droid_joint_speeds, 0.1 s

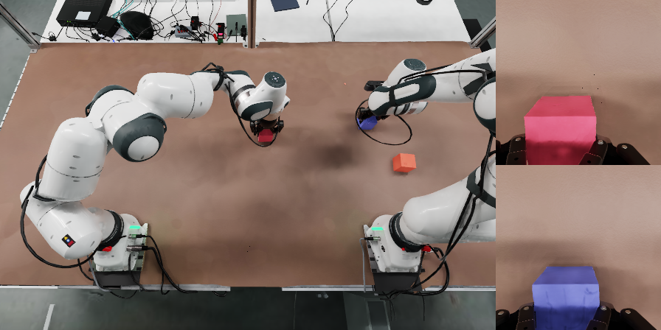R joints -5 17 6 -138 -2 155 3, 492 -515 31, -1 1 -100, -1 -100 -1, 53. L joints -43 48 -15 -83 15 128 -64, 421 -46 38, -1 2 -100, 2 -100 -2, 57. Camera -110 24 1019, 36 1 -93, 0 -100 0

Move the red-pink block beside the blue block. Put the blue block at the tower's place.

[-0.05, 0.00, 0.03, -0.02, 0.08, 0.04, -0.06, 0.00, 0.03, -0.02, -0.02, -0.05, -0.01, 0.06, 0.06, 0.00]
